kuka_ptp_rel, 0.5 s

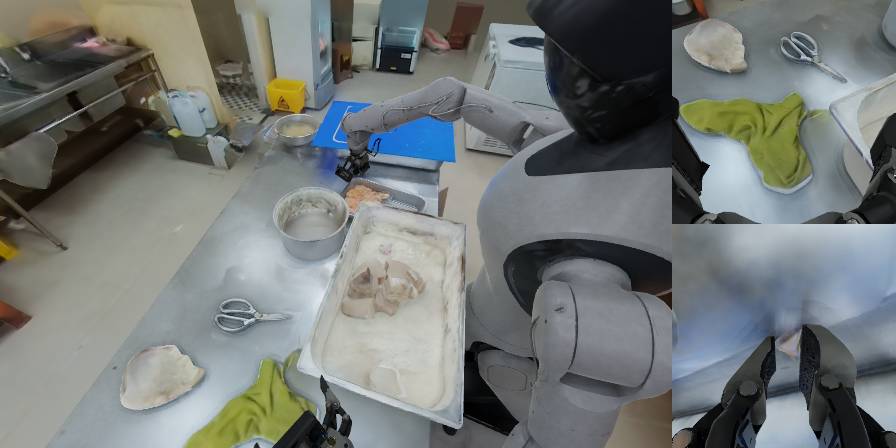R joints 15 -63 -62 -43 -2 -50 43, 521 -443 13, -5 -21 -98, 92 -39 4, 17. L joints 97 -72 -148 -117 14 -49 -71, 352 449 234, 89 -36 -29, -37 -93 2, 121. Camera 252 495 773, 25 -62 -75, -93 -38 0

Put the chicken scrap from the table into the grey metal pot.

R: PTP_REL {A1 4.21, A2 1.45, A3 -0.31, A4 -4.50, A5 0.37, A6 1.09, A7 1.78}
R: GRIP(11.6)
